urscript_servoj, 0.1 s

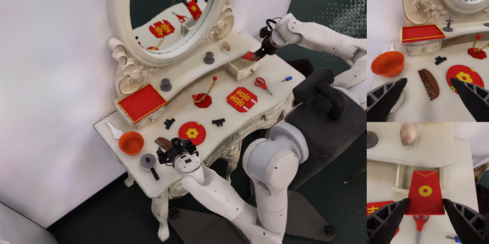R joints -54 -20 55 -111 132 56 -67, 442 -313 278, 40 1 -92, 1 -100 -1, 61. L joints 118 -80 -123 -134 5 50 -50, 352 294 250, 77 -24 -59, -28 -96 2, 82. Camera -124 614 1357, 41 -33 -85, -63 -77 0
servoj([-0.9430, -0.3556, 0.9565, -1.9389, 2.3124, 0.9742, -1.1634]) # right
rq_move(65) # right
servoj([2.0513, -1.3922, -2.1458, -2.3399, 0.0788, 0.8754, -0.8773]) # left
rq_move(0) # left

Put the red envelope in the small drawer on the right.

servoj([-0.9015, -0.3835, 0.9348, -1.9190, 2.3677, 0.9900, -1.2237]) # right
rq_move(190) # right
